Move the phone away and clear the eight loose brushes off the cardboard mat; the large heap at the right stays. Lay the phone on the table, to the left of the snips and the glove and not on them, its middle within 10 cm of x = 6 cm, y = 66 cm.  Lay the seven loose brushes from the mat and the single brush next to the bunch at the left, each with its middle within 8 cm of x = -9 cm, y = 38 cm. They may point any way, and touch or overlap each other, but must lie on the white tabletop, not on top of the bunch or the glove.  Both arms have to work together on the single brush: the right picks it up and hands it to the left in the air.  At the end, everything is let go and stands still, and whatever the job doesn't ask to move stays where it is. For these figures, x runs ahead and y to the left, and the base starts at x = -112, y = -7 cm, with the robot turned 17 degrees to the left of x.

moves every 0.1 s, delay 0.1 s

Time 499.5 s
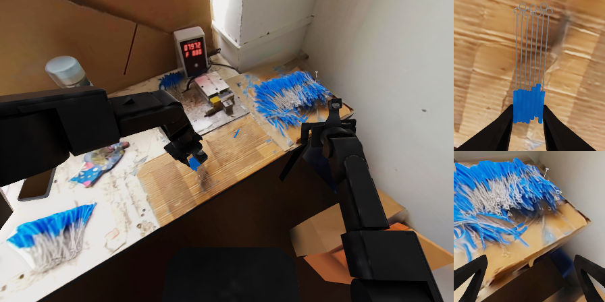C559 R578631351511553584599484497100e582608233 L475651325517597482429499430034e422558299

L503472499500500498467
L500478501
L500487505
L499494501
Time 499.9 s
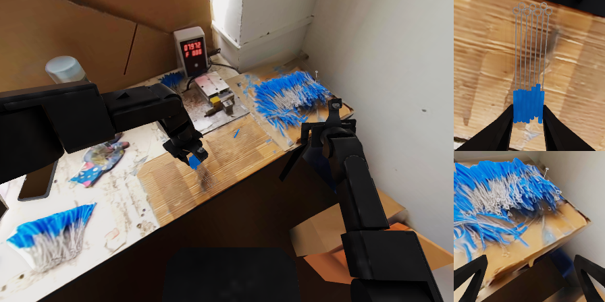C559 R578631351511553584599484497100e582608233 L476645325517597481428499430034e420557299

L499495500
L499495500
L499495500
L499495500
L499495500
L499496500
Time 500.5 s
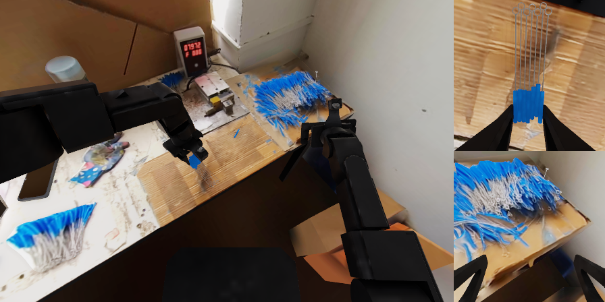C559 R578631351511553584599484497100e582608233 L476645325518597481428500430034e420556299

L499497500
L500498500
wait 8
L493498497
L486498493
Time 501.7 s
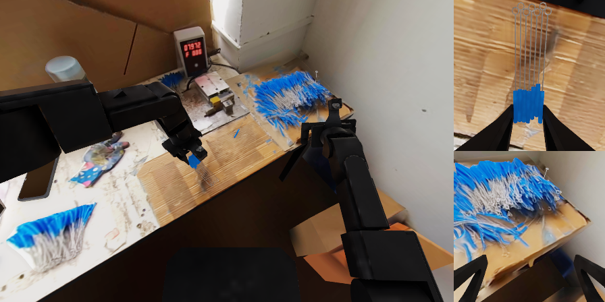C559 R578631351511553584599484497100e582608233 L475644324518597481428500430034e417556298

L475497487500501500490
L469498482
L469499481500503500490
L469500480500504501490
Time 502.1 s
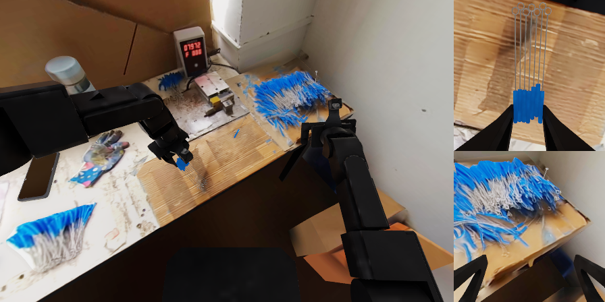C559 R578631351511553584599484497100e582608233 L463642320519597482428501430034e408553293

L471499478499504501490
L469498478499504501490
L479500486500503501490
L480498487500503501490
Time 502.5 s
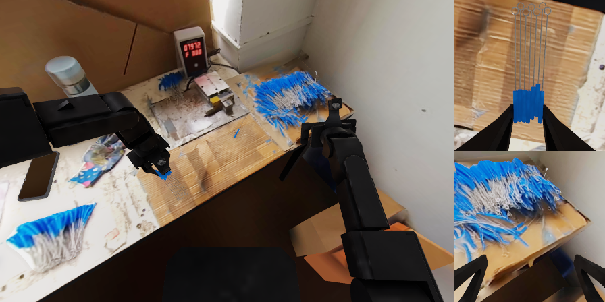C559 R578631351511553584599484497100e582608233 L451642313517597481425500433034e398548287

L476497485500504500490
L467497480499504500490
L474499486
L478499487500502501490
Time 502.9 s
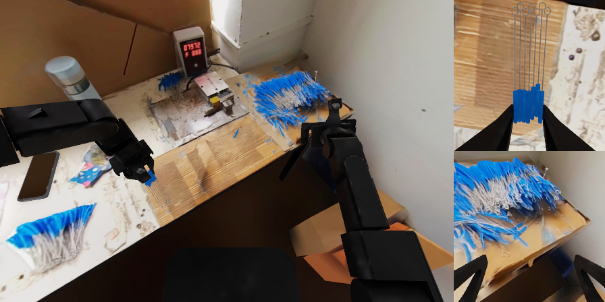C559 R578631351511553584599484497100e582608233 L440641308517597480423500436033e392544282

L478498485500504500490
L467497479499503501490
L475498486
L479501486499501501490
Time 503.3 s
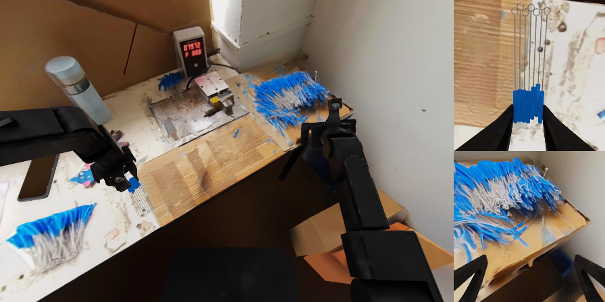C559 R578631351511553584599484497100e582608233 L430640302516597480422500437033e387540277

L477504485500503500490
L469505481
L474504484
L487511489
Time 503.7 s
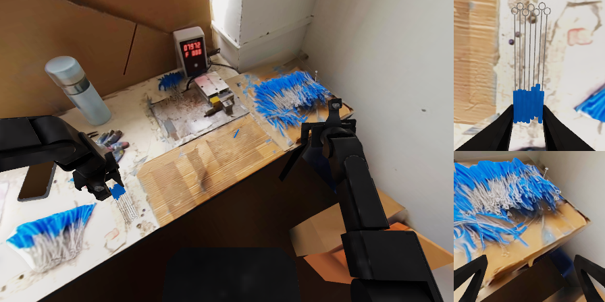C559 R578631351511553584599484497100e582608233 L422641298516597480421501439033e383538273

L492516493
L490518491
L489518491
L492514494
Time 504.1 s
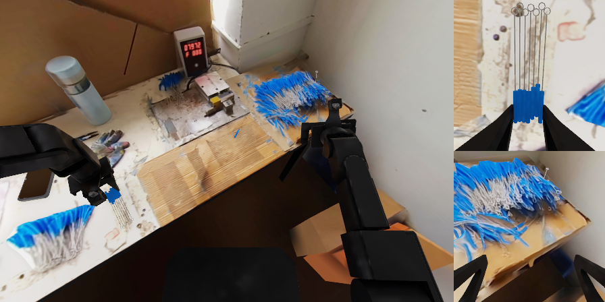C559 R578631351511553584599484497100e582608233 L419645297517597481420502439033e382538271

L494512495
L496509496
L498510497
L500512497
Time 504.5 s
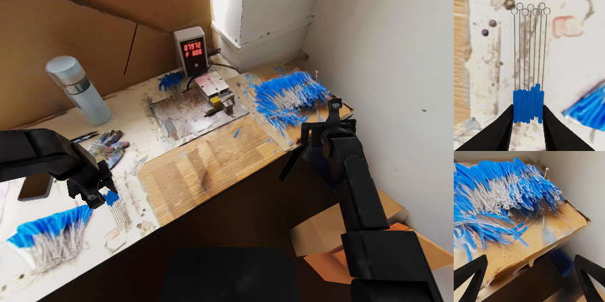C559 R578631351511553584599484497100e582608233 L418647297517597481421502439033e382539271

L500513497
L500513497
L499509497499502501514
L499507497499502501512
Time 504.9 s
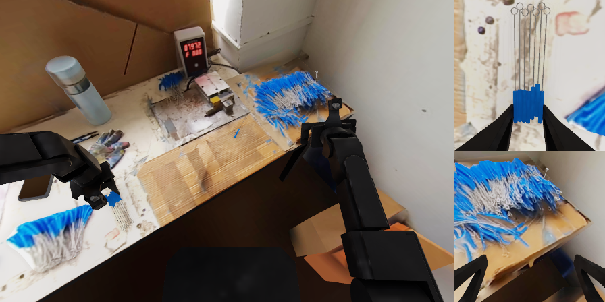C559 R578631351511553584599484497100e582608233 L418650297516597481420502440034e383541272

L500505497499501501511
L500505498
L501505497
L501505498
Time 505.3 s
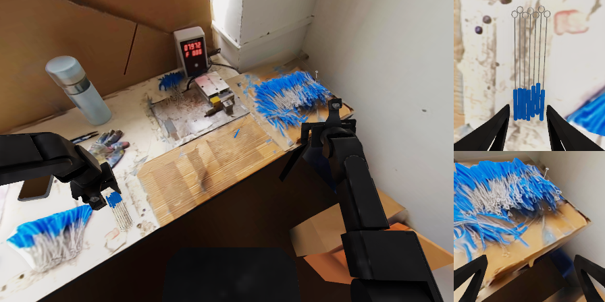C559 R578631351511553584599484497100e582608233 L418650296516597481420502440044e383541272

L501504498
L501505498
L500505498
L500505497
L500505497
L500505497
L500505497
L500505497
L500503498
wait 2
